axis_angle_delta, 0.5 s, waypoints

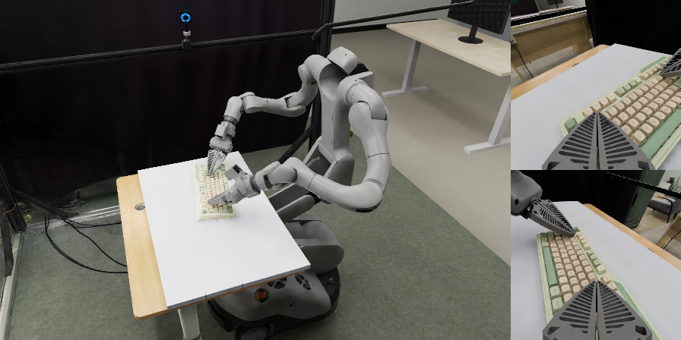R 496 -164 78, 55 56 -62, 79 -59 16, 0. L 539 22 67, 61 -52 -60, -71 -70 -11, 0. Camera 790 1256 1074, -28 -78 -56, -94 34 0

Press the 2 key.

right position: 1.1 0.0 0.0; rotation: -0.35 -0.59 -0.73 0.7
left position: -2.0 1.8 1.5; rotation: 0.62 0.74 0.25 0.4
